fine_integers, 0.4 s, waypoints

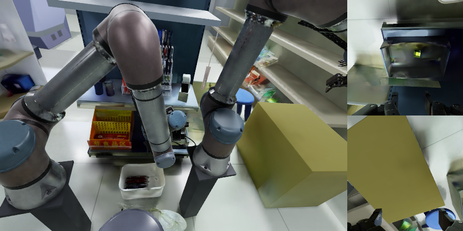R 97 -925 252, 36 -31 -88, 61 79 -3, 87. L 327 -251 -102, 63 -23 -74, 23 97 -10, 44. Camera -339 5 566, 73 -25 -64, -23 -97 12
9728,-92530,25248,8591,25274,-2545,8727,32676,-25093,-10212,2374,24078,-2315,4404

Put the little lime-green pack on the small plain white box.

9736,-92539,25246,8597,25273,-2545,8737,41141,-25505,-29802,3381,25037,-1704,4401
